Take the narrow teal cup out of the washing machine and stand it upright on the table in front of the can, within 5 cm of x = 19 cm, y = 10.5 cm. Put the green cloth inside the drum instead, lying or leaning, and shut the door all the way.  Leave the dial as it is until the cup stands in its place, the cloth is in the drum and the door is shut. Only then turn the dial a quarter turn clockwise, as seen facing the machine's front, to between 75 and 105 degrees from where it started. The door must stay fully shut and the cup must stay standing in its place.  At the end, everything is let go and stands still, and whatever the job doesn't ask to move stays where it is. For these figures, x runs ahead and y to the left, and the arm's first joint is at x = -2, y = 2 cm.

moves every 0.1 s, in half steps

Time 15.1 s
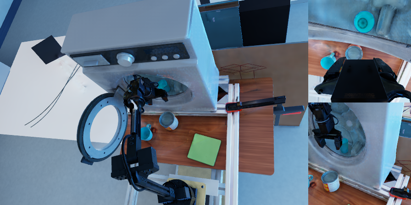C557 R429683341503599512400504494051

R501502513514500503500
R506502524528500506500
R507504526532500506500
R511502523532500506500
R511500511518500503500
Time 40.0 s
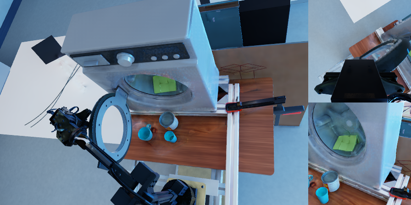C557 R382647312475594524433501426000

R572500495508518507500
R569500494507518505500
R569500504507522505500
R572500512509528505500
R568500513507526505500
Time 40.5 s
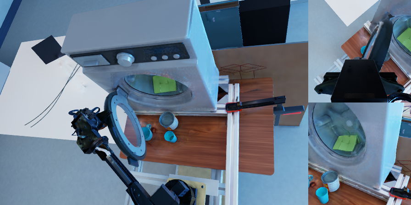C557 R399647311476592532422501438000

R566502518507530505500
R571500527509534505500
R555500523507528503500
R553500530507528503500
R557502541509532504500
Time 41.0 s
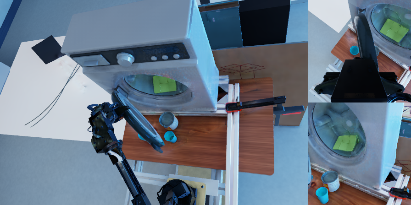C557 R412646317481589542410501457000

R552500537507528503500
R549500540506526502500
R551500553510528502500
R544502548508526501500
R540508552506522500500
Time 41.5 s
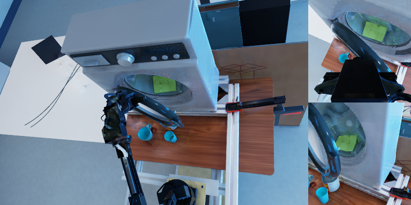C557 R423647326489586550403501477000

R539504562508520501500
R533502555508516501500
R522502543506512500500
R516502538506508500500
R516500538508508501500
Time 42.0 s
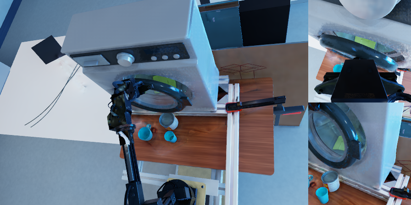C557 R428647335493583555401501486000

R511500528506506500500
R509502516
R505488498506502500500
R501472485515500501500
R501466479519500501500
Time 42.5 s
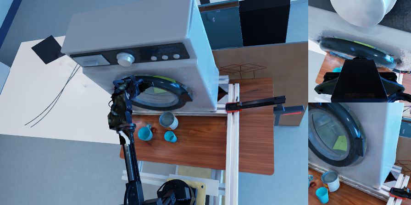C557 R429644336493580560401501487000

R500464477519500501500
R499480487510500502500
R501494498
hold
hold
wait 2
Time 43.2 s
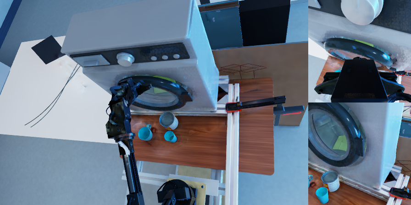C557 R429640333492576565401501487000

hold
hold
hold
R497490501515500495540
R494478500528498489540
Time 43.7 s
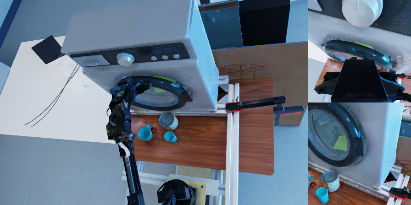C557 R429639334494571570401504487021

R491470496532498489540
R491470496534498489520
R491472496534500489507
R491474496531502490500
R489472496533500491500
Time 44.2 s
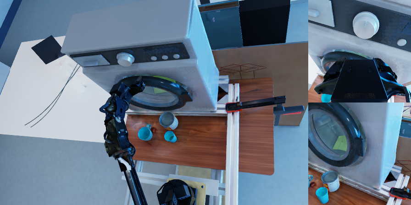C557 R428631334501547588402517492050

R488472498533500491500
R492472499531504490500
R491472501531504490500
R492474504533506493500
R493474506532508495500
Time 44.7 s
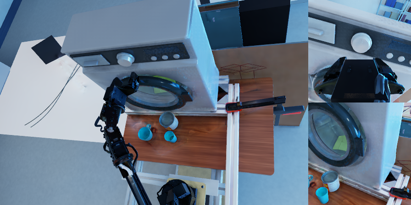C557 R428623335511517598403524506050

R496476509531508492500
R497478514528510493500
R498492516515506495500
R495504519
R500504517
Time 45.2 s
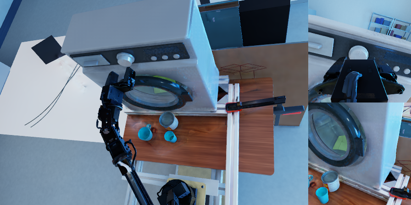C557 R427619337514500599404526514050

R504502518
R506500519503502499500
R506498517
R502500511
R502498507
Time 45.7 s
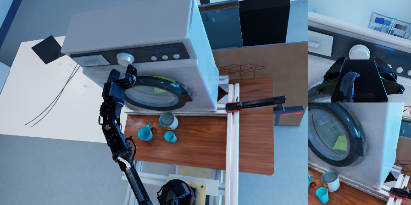C557 R427620340515501599405526514050

R502496505
R502496505
R502498505
R502498505
hold
hold
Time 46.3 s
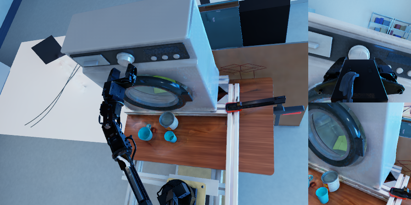C557 R428620340515500599405526515050

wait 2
R501498509
R503498516
R501500513
R502500511
R501500513
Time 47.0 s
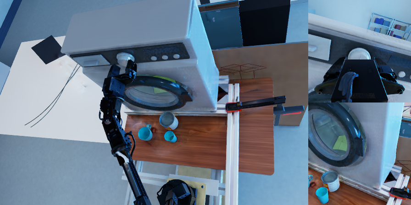C557 R428619343515500599405526515050

R503500510
R503502510
R504500512
R503500510
R500500504500502500460
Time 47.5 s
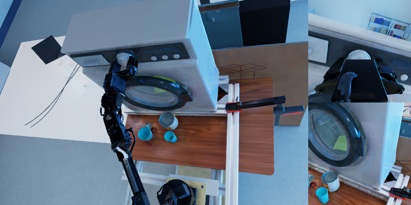C557 R428620346515500599405526515048

R499500502500500500460
R500498500500500500460
R502500501500502500460
R502500501500502500460
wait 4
R502500501506502536490
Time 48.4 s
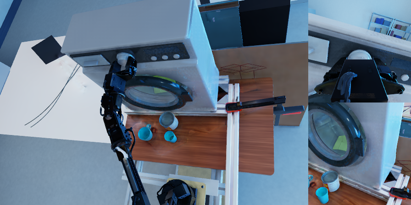C557 R428620346515500599403520515046

R500500500512500571490
R502500501513500580490
R500500500514500578490
R500498500514500578490
R500498500512500577490
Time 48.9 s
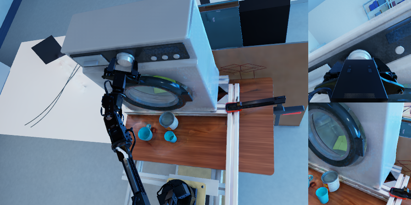C557 R428619346515500599416447513046

R500500500514500578490
R499500502513500580490
R497498501514500578490
R500500500513500580490
R500498500507500543490
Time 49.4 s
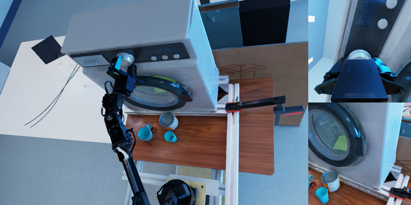C557 R428619346515501599472404505045

R499498502501500509490
hold
hold
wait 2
R500498500500500500514
R500498500500500500507
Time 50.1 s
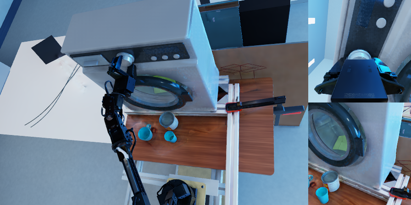C557 R428619346515501599474404505048

R499498502500500500505
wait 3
R497500490
R494500481
R495500468
R494504466
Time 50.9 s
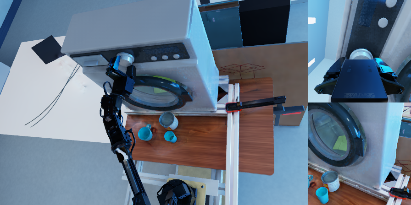C557 R428618344515500599473404504050

R493498472
R496502477
R496506477
R497504475
R498504478
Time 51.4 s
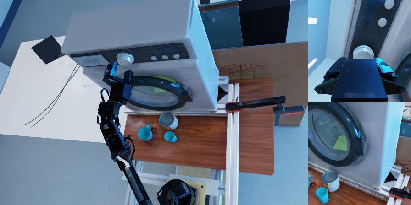C557 R427617340515499599473404503050

R498506478
R498506478
R498504482
R500506489
R501506492
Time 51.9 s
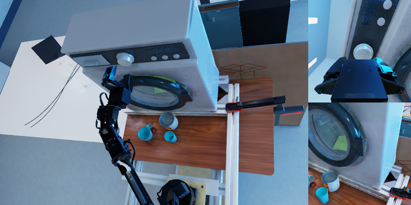C557 R426617337514499599473404503050

R501506492
R501506492
R501504492
R500504496
hold
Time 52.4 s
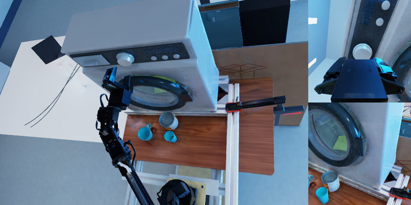C557 R426618336515499599473404503050

hold
hold
hold
hold
hold
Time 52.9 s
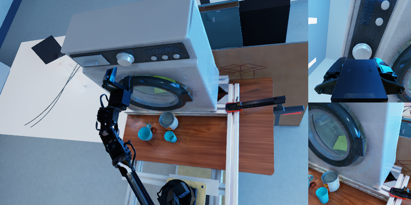C557 R426618336515500599473404503050

hold
hold
hold
hold
hold
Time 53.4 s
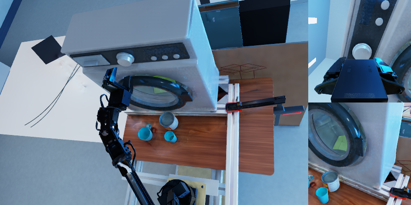C557 R426618336515500599473404504050

hold
hold
hold
